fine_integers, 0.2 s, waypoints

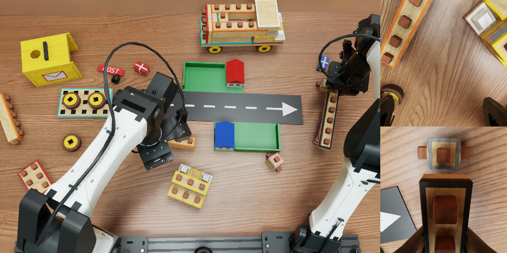R 410 -382 91, 0 1 -100, -31 -95 -1, 31. L 238 125 141, -4 0 -100, -92 -38 3, 79. Camera 18 44 908, 34 -2 -94, -3 -100 1
41008,-38187,9108,-30905,4966,74,3096,23794,12505,14134,25944,-17355,-456,7921

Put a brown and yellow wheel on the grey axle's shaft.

40982,-38397,8963,-30900,5038,120,1772,27096,14683,14160,27304,-15689,-229,7999
